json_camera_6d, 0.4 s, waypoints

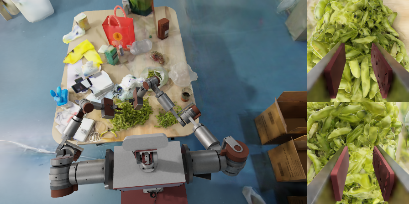R -160 29 1411, -39 47 79, -12 -88 46, 25. L -256 72 1403, 70 22 68, 18 87 -46, 26. Camera 1369, -2 -46 -89
{"right": {"position": [-0.160, 0.029, 1.411], "rotation": [-0.911, -0.087, -0.404, -0.123, -0.877, 0.464], "gripper": 0.025}, "left": {"position": [-0.256, 0.072, 1.403], "rotation": [0.692, -0.442, -0.571, 0.178, 0.871, -0.458], "gripper": 0.026}}

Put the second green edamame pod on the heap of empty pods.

{"right": {"position": [-0.029, 0.113, 1.379], "rotation": [-0.952, -0.166, -0.259, 0.026, -0.883, 0.469], "gripper": 0.024}, "left": {"position": [-0.166, 0.083, 1.381], "rotation": [0.629, -0.456, -0.630, 0.179, 0.873, -0.453], "gripper": 0.025}}
